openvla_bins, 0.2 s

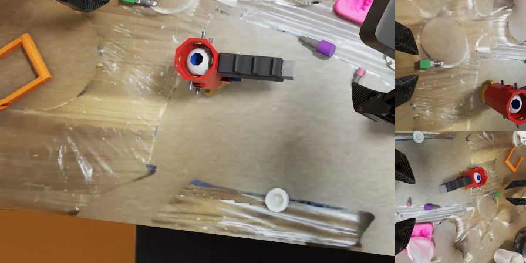R 185 -75 712, -30 -17 94, 42 -91 -3, 55. L -126 -202 929, 56 19 80, -31 95 -1, 33. Camera 901, -25 -8 -96

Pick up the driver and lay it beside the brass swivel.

128 128 128 128 128 128 148 134 129 137 128 131 122 88
